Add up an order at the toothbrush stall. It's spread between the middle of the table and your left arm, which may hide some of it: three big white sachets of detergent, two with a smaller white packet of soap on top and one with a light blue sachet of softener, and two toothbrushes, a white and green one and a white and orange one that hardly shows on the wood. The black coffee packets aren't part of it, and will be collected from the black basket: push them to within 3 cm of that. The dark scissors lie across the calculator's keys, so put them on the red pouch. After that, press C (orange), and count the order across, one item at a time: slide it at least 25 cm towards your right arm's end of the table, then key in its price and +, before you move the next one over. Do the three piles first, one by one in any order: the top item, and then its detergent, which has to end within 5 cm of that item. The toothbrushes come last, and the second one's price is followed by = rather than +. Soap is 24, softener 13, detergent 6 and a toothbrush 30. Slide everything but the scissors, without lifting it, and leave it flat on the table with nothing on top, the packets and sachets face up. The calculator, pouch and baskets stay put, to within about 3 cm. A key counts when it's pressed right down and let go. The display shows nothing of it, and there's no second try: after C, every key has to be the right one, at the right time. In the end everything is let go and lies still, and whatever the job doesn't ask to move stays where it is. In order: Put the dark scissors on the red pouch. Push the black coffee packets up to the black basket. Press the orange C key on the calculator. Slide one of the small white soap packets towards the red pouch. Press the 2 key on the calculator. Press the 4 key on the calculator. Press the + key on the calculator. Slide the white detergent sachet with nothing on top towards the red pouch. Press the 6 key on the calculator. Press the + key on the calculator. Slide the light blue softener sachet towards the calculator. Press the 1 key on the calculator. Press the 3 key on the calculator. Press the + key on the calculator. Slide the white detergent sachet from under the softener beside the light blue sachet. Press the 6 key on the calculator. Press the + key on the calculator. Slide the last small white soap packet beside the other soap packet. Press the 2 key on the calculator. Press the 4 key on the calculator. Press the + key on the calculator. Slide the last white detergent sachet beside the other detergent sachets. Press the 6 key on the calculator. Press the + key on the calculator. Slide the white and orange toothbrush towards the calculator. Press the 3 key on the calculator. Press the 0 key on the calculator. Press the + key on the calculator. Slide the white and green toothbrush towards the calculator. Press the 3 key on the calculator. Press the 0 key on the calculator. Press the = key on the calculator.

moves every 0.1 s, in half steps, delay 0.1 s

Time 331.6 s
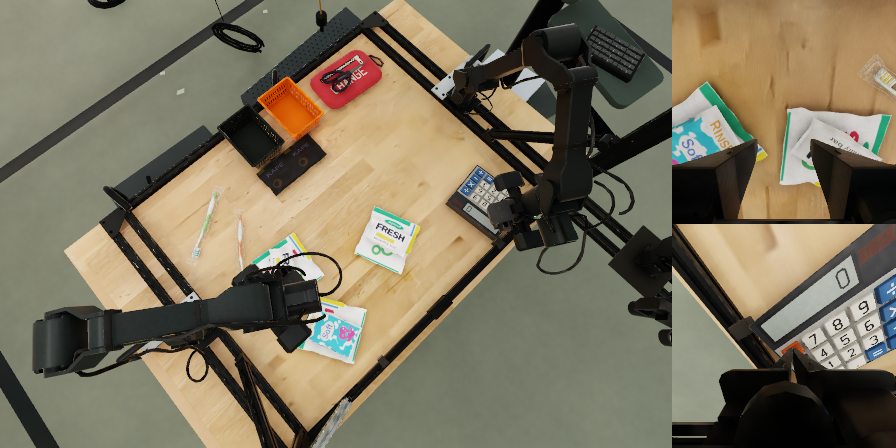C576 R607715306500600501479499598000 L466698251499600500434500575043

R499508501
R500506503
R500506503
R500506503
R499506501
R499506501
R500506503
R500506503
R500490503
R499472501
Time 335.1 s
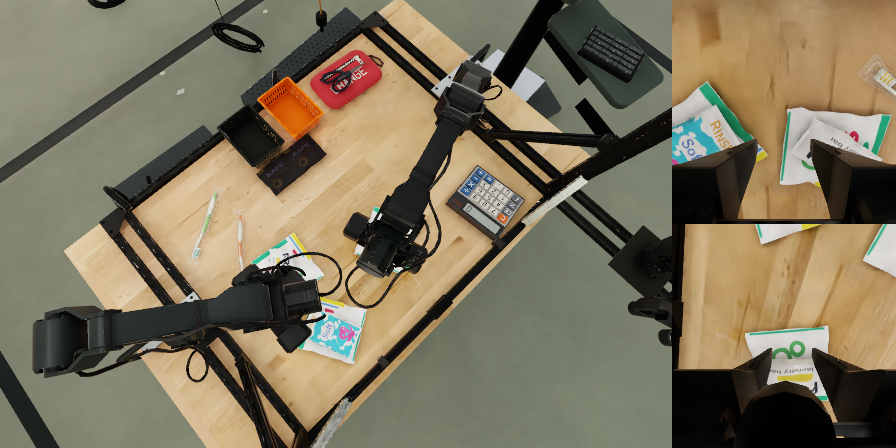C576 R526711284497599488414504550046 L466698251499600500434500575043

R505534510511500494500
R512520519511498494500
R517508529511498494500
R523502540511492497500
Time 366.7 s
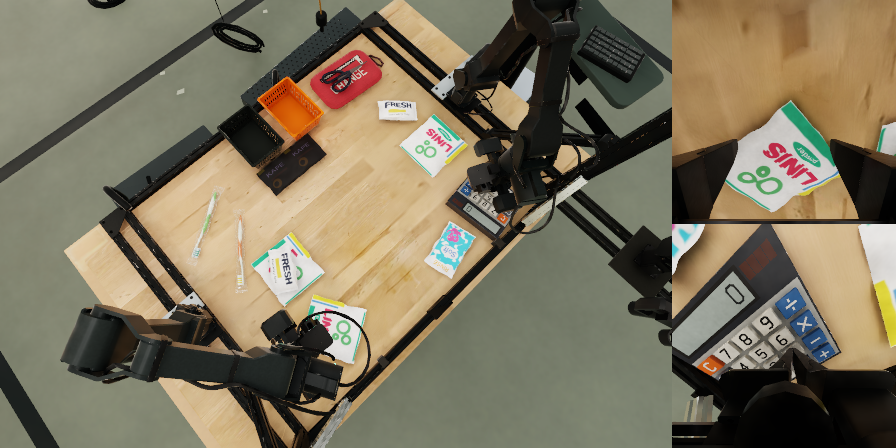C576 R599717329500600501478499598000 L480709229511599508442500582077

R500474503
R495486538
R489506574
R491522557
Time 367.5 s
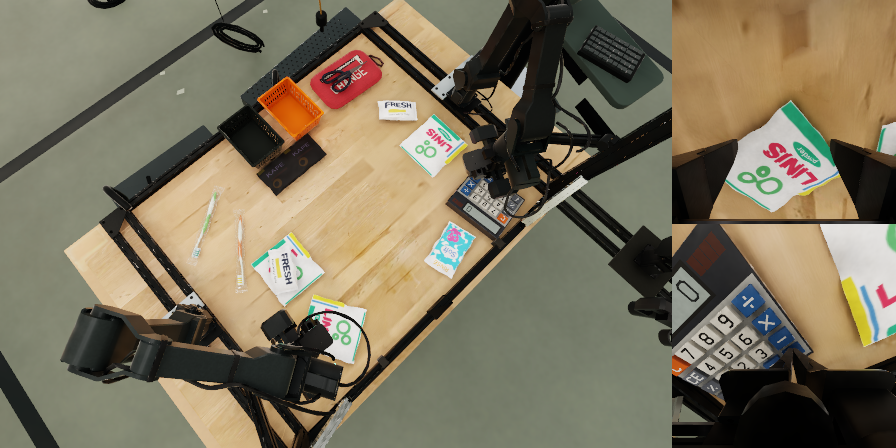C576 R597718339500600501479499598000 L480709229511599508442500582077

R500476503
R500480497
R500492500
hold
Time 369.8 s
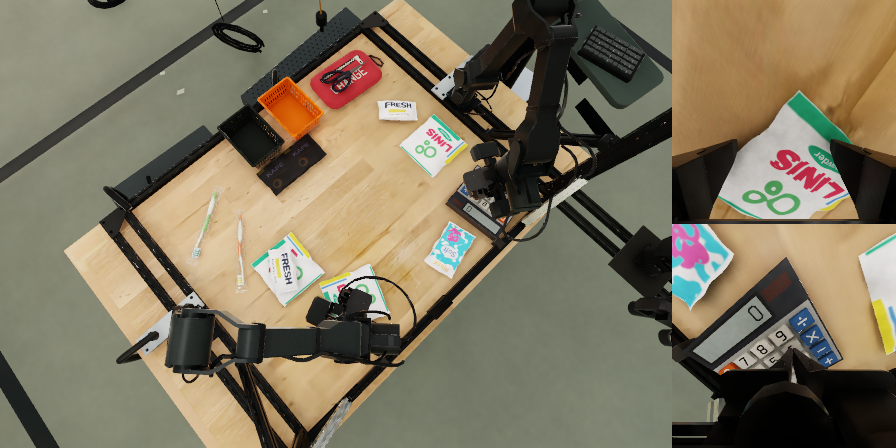C576 R595714325500600502478499598000 L510720248507598518408499539077

L549500583504484498500
L544500583504488498500
L539500585506496500500
L537500587
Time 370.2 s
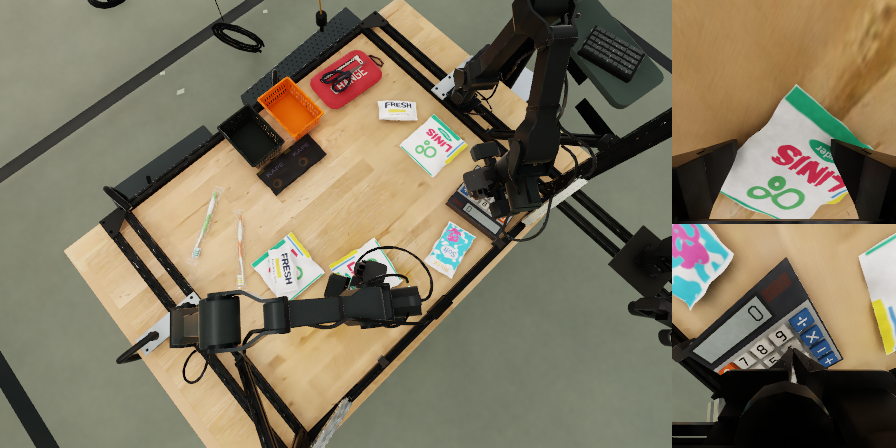C576 R595714325500600502478499598000 L518720262506598521405500530077

L534500588504508498500
L531502591504514498500
L532502589504522498500
L534500590504526498500
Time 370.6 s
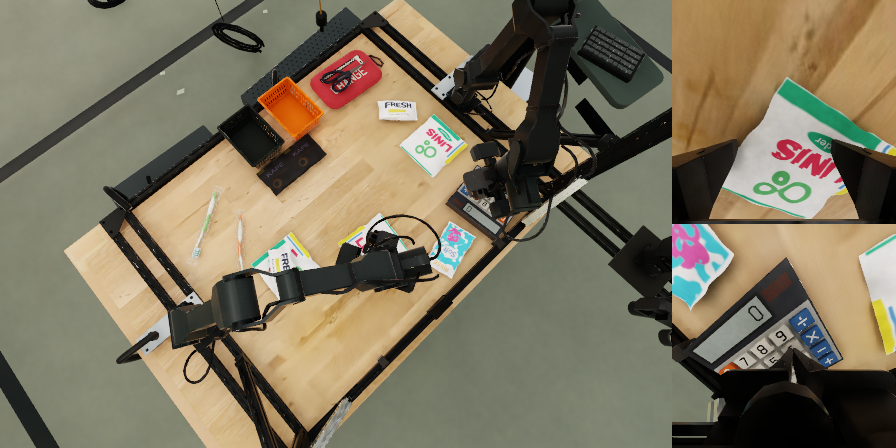C576 R595714325500600502478499598000 L525720280509597523407500536077

L532500589504532498500
L534500588504536498500
L538502586504542498500
L542502582504548498500
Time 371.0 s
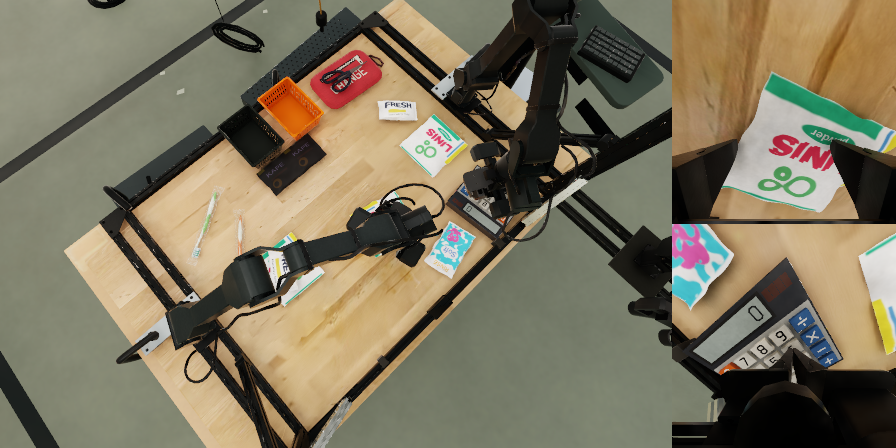C576 R595714325500600502478499598000 L533719300517596523419500559077

L534502561501540499500
L526502543500530500500
L503492511500514500500
L484482491
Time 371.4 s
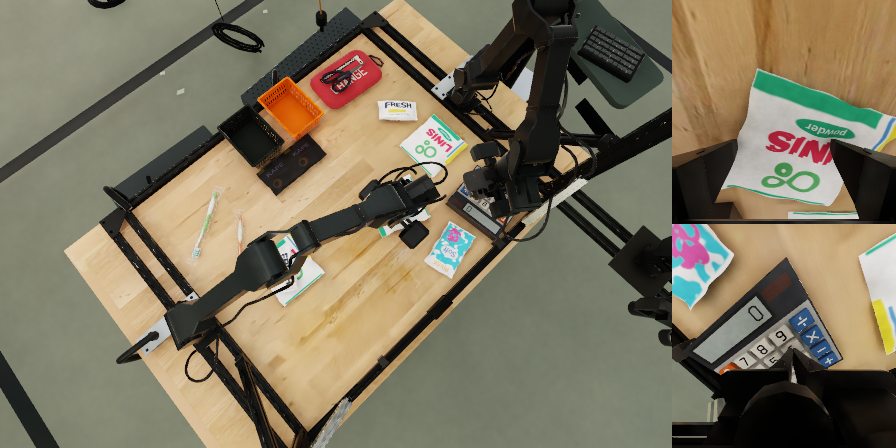C576 R595714325500600502478499598000 L538719310522596519433500575077

L471448479
L468416476
L445426466
L424452455
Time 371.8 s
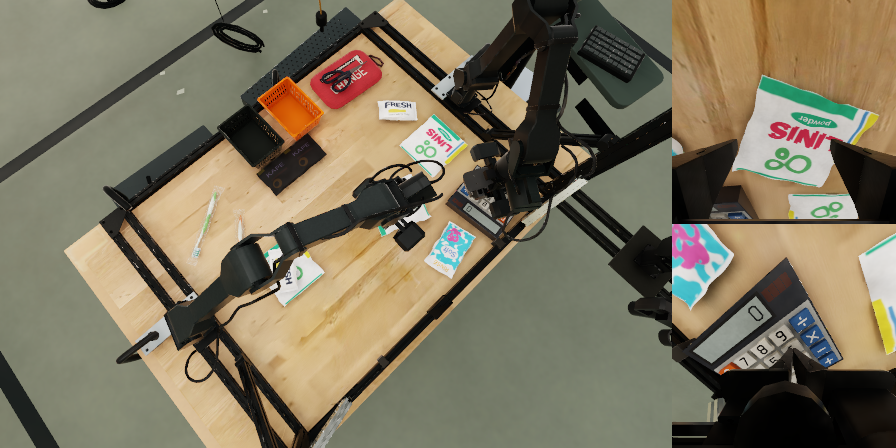C576 R595714325500600502478499598000 L532708305522596519434500576077

L433480463
L455490475
L478498488
L494500495
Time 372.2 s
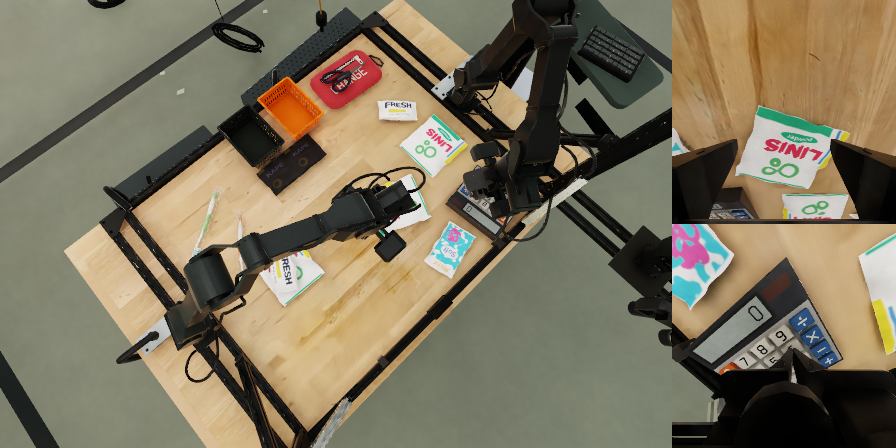C576 R595714325500600502478499598000 L521703299522596519434500576077

hold
hold
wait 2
R499494501 L484500494499504501474
R500484500 L468500487500506503474
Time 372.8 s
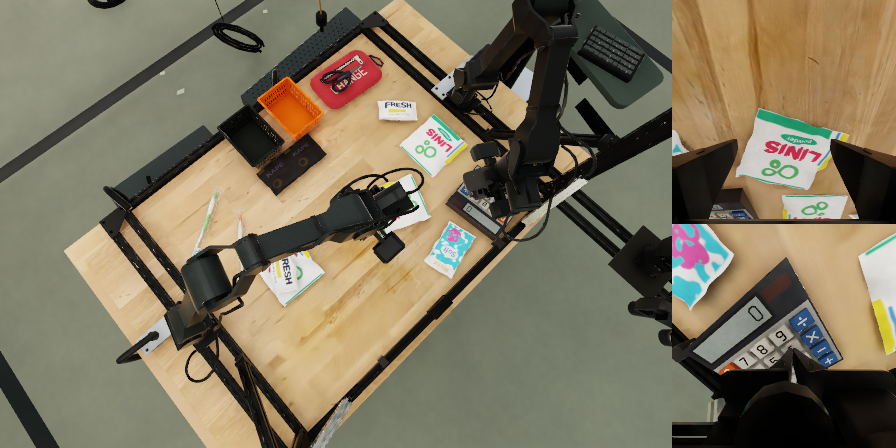C576 R595714325500600502479499598000 L520703299522596519434500576073

R494472500500488500500 L433506469500514503484
R487466502499478499500 L403506458503520503500
R455460508499448499500 L384506449503526503500
R426458516500428500500 L380506445502528504500
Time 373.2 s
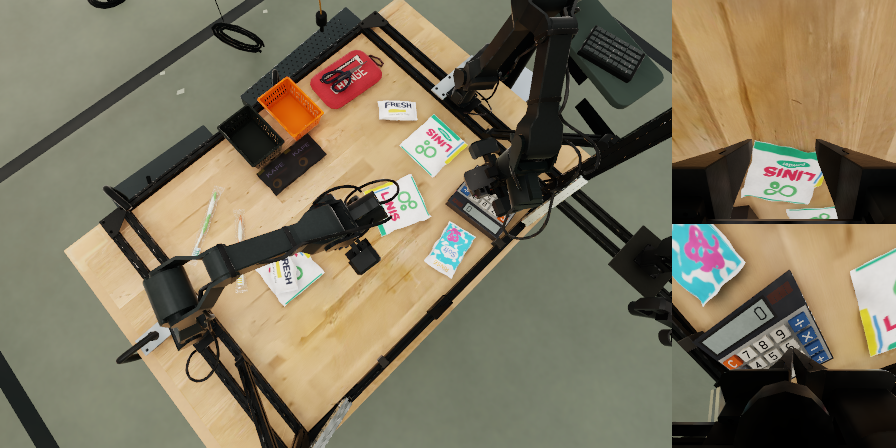C576 R593709326501600502468499595000 L505704292522596517443498582052

R395472523499414501540 L378508443500528506500
R381490527499410501540 L378508443500526506500
R372500527500410500540 L377506442502526504500
R372500527500408500540 L377508442502526504500
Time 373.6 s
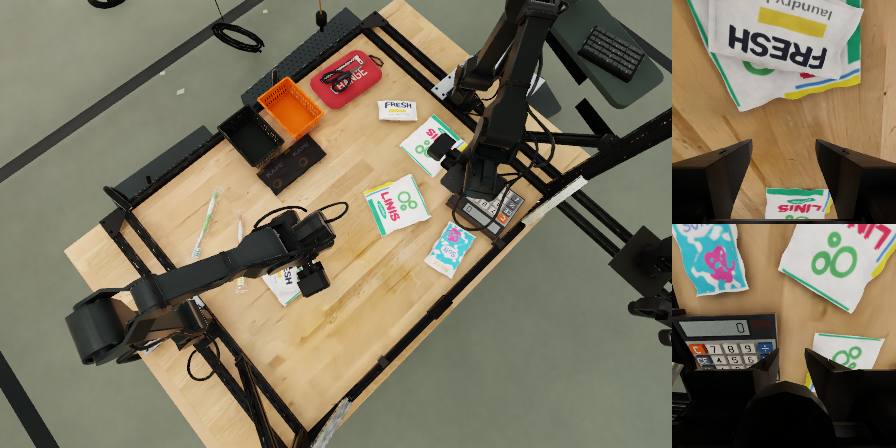C576 R572705330501600501421500561036 L480704281522597514459496591052

R372498527500410500536 L384518446502526504500
R373500530500408500522 L390526451502526504500
R381510527500414500507 L423526465500518503500
R388520525500418500500 L452522478500512503500
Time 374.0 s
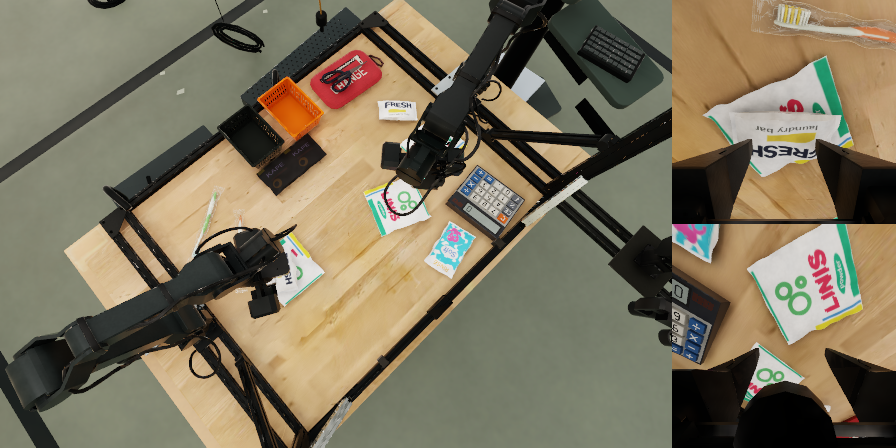C576 R547705336501600501400501504077 L458707271522597511476494597052

R423522516500440500500 L481510491
R450518511499462501500 L494502497
R480510504499486499500
R493502502
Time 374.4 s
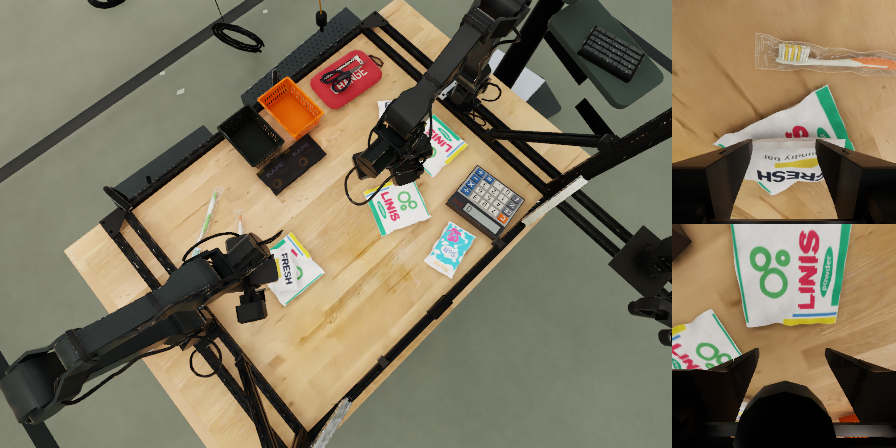C576 R532709339501600501406501466077 L454709269521597511479494598052

hold
hold
hold
hold
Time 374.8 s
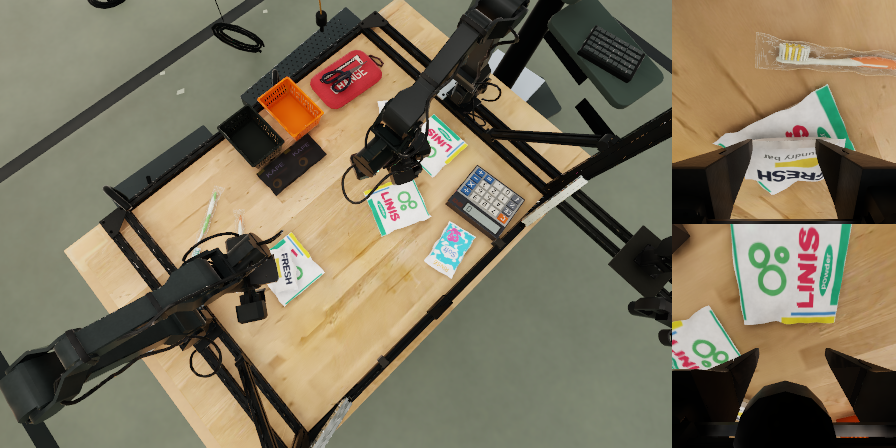C576 R532709339502600501406502466077 L454709269522597511479494598052

R500518497
R501536493
R500552494501498501500
R500554494
R505540488
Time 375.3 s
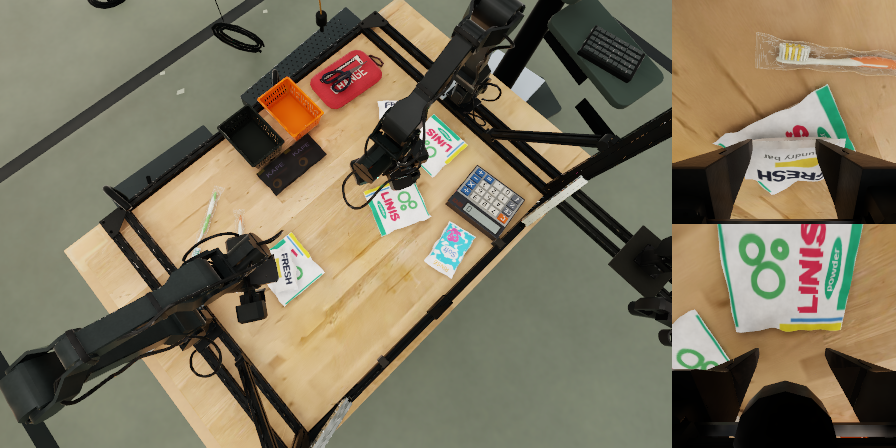C576 R532716338501600501406502466077 L454709269522597511480494598052

R508524480
R507508469500488500500
R504502460500474500500
R505498453500458500500
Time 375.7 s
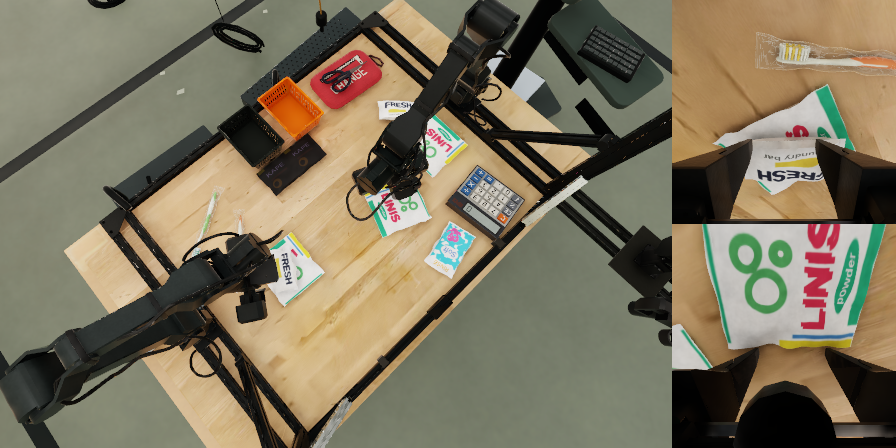C576 R534721332501600501409502458077 L454709269522597511480494598052

R508498450500446500500
R512498454500450500500
R514500461500458500500
R497484489500482500500
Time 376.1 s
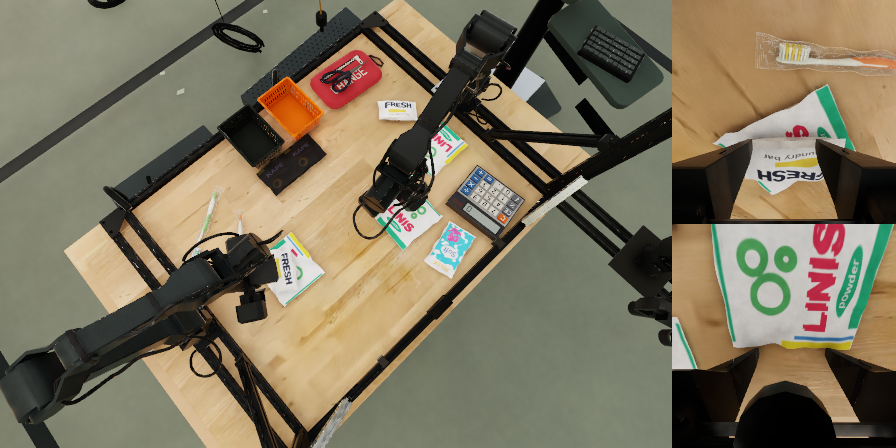C576 R536720324501600501426501433077 L454709269522597511480494598052

R481466515500500500500
R480434528500548500460
R493414523500584500460
R543438512500604500460
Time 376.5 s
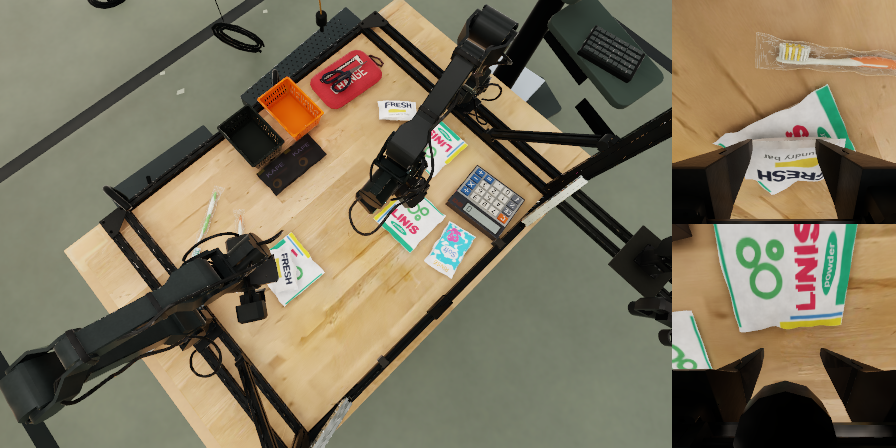C576 R533712326501600501417501444056 L454709269522597511480494598052

R588474504500604500460
R617496496500602500466
R620498496500604500483
R624500497500604500500
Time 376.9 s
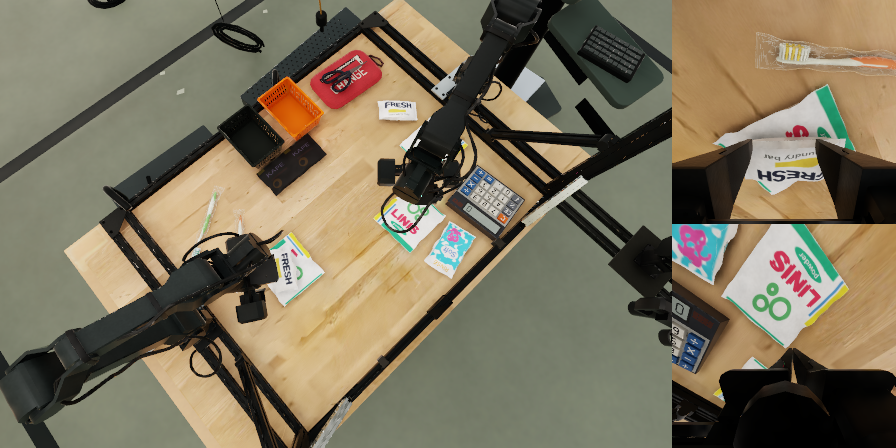C576 R550706326501600501401501513000 L454709269522597511480494598052

R624502497500604500500
R624500497500606500500
R622500497500604500500
R614510496500600500500
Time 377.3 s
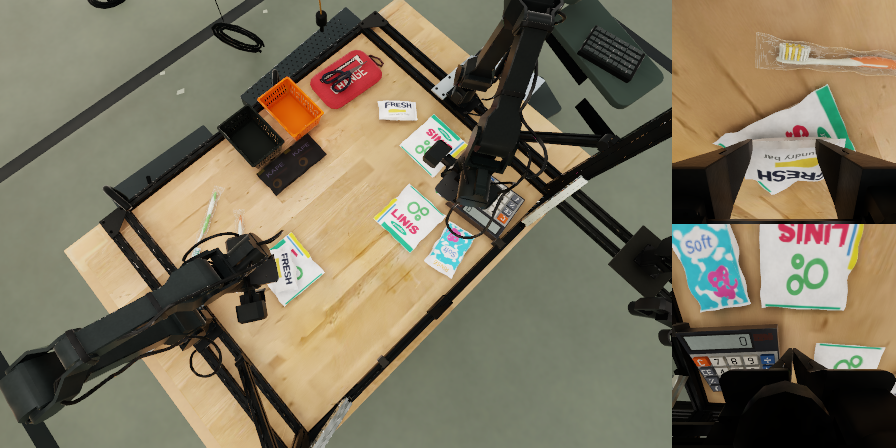C576 R575706325501600501434500575000 L454709269522597511480494598052

R609524496500596500500
R575538498500556500500
R544548499500518500500
R516530501
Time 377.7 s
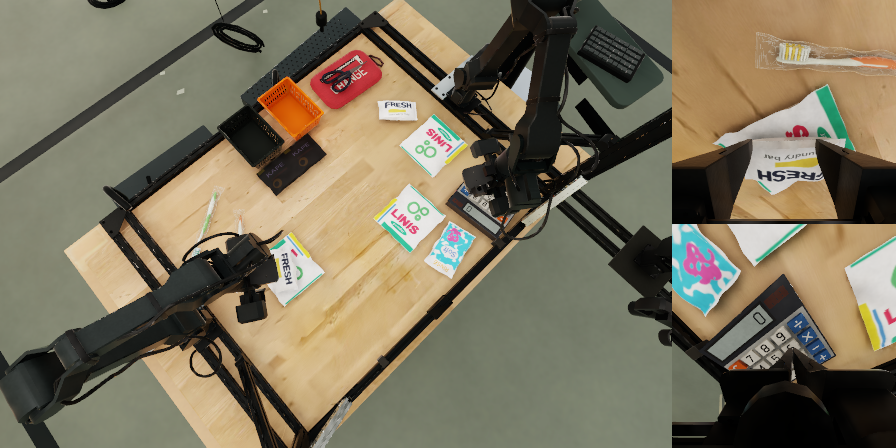C576 R594711325501600501480499598000 L454709269522597511479494598052

R504510501
hold
hold
hold
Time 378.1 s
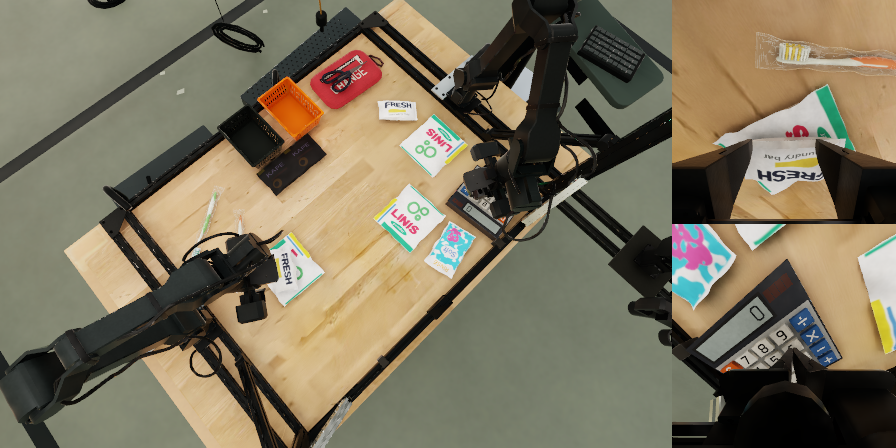C576 R595713325501600501478499598000 L454709269522597511479494598052

hold
R500512500
R500526500
R500522500
R500510503
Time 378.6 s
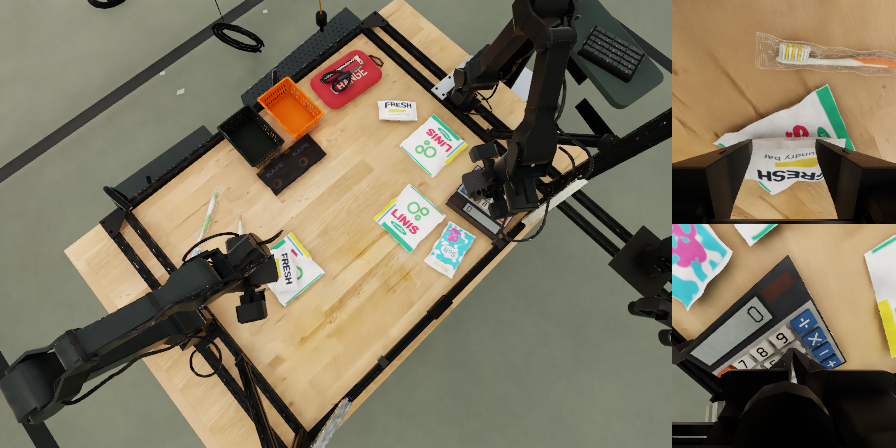C576 R595716325501600501478499598000 L454709269522597511479494598052

R500490503
R500476503
R506484529
R511498562
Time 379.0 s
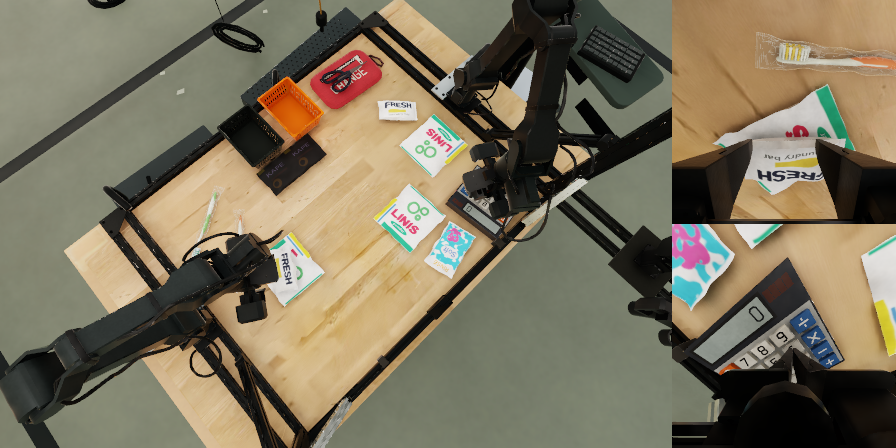C576 R595714326501600501478499598000 L454709269522597511479494598052

R513514572
R511516562
R506518535
R501520511
